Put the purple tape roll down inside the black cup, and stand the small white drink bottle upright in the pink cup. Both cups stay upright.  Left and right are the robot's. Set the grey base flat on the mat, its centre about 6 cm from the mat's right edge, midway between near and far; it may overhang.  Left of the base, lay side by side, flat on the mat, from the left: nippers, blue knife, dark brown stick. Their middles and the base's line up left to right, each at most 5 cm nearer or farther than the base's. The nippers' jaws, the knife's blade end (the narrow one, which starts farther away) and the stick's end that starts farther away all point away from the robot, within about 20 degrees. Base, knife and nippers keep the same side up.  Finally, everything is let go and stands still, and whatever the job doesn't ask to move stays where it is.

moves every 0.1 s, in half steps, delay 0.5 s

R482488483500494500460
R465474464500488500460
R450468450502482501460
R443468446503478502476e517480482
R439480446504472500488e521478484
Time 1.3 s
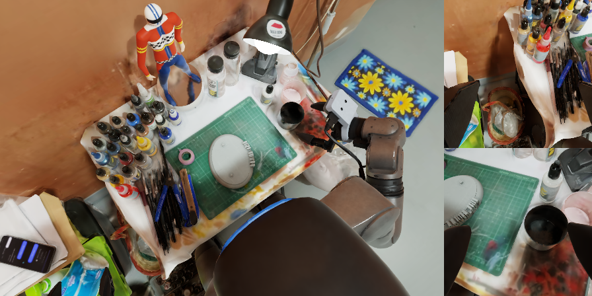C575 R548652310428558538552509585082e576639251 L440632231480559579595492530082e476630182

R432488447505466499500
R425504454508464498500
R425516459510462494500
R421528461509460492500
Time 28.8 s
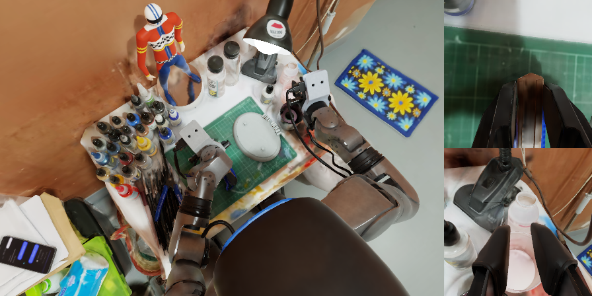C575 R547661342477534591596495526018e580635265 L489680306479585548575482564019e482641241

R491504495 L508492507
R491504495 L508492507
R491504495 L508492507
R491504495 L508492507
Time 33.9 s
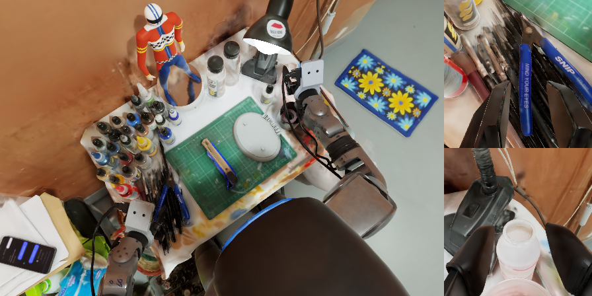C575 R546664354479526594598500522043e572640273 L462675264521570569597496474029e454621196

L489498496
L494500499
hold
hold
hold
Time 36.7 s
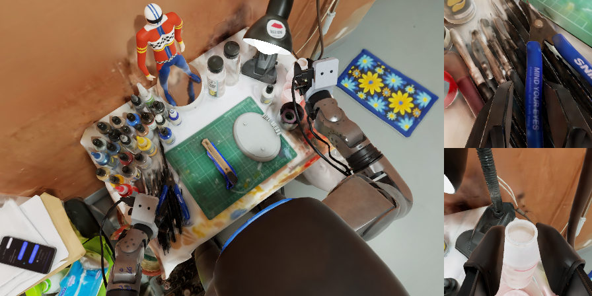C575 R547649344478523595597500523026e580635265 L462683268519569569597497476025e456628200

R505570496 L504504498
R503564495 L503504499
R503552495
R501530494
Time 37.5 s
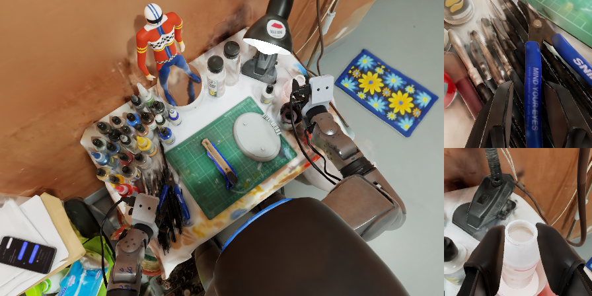C575 R548661341479526594598501522026e578638261 L462683268520569569597497475025e456629200

R500506496
R500506496
R500508496
R501508494
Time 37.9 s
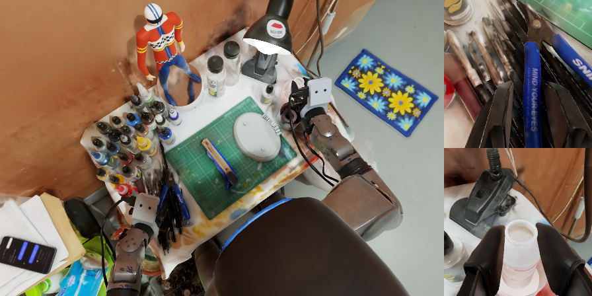C575 R548662341479526594598501522026e577639261 L462683268520569569597497475025e456629200

R501508494
R501508494
R501508494
R501508494
R500506496
R502506497
R502506497
R502506497
R502506497
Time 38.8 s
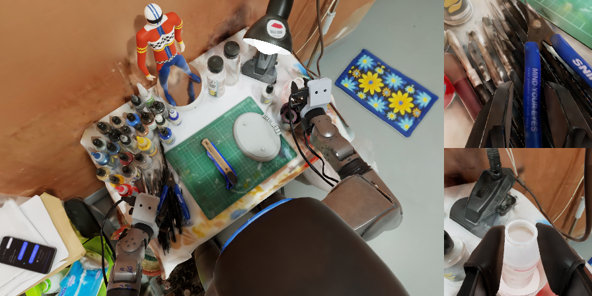C575 R548662341478526594598501522026e577639260 L462683268520569569597497475025e456629200

R502506497
R502504497
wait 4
R498500499500498500514 L501500498499500502475
R498500499500498500513 L501500498499500502475
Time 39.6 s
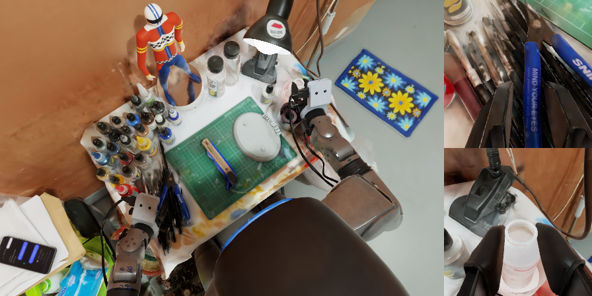C575 R548663340479527594598501522026e577639260 L462683268520569569597497475025e456629200

R498500499500500500509 L499502497497500501485
L500504496497500501487
L500504496498500499487
L500504496498500499487
R505490480 L500488496498490499490
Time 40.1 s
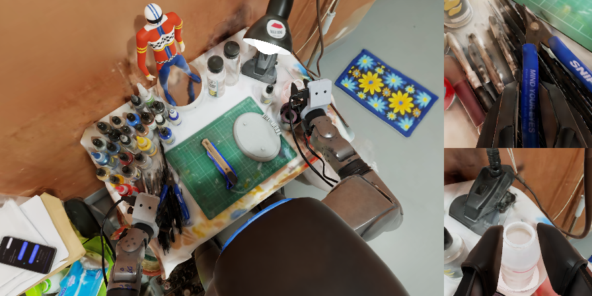C575 R548663340478527594597501522037e577639260 L462683268520569570597498475014e456629200

R509482457 L499474497498478499490
R511478453 L504464500498470499490
R511478465 L509454512504472498490
R518484485500498500500 L519456523507472500490
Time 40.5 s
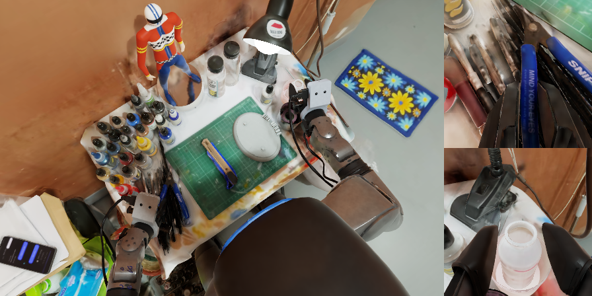C575 R548663340478527594597501522038e577638259 L462683268520569570597498475014e456628200

R523486497496496500500 L525466524505472499490
R535498516484492495500 L542476531505464499490
R544504528479488492500 L549482535505456499490
R560512544469484489500 L558486536505452499490
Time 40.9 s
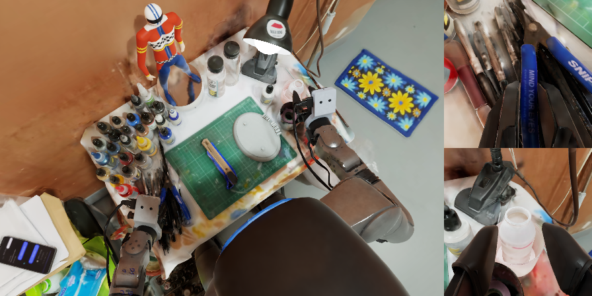C575 R550661333478528593597500523038e580636254 L463680267509572568599498489014e457629198

R574520548461484487500 L556490530503450499490
R572522546463486488500 L549496524501460498490
R565524540468490491500 L538504518501470498490
R553532528472492493500 L524516511502484501490
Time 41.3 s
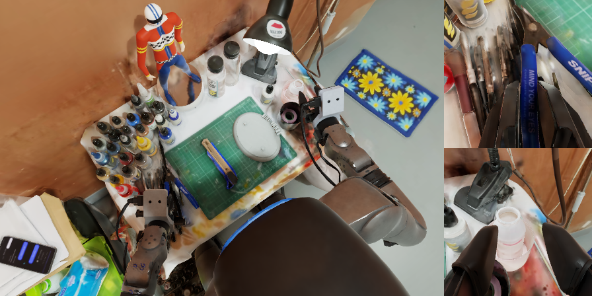C575 R554659334473533590596499529038e584631256 L469677272494571570599498510014e463634200

R545536522474494492500 L518524508502492501490
R533546510474492492500 L509524508
R528550504476492489500 L509522508
R523548500478492490500 L508512507505500499490
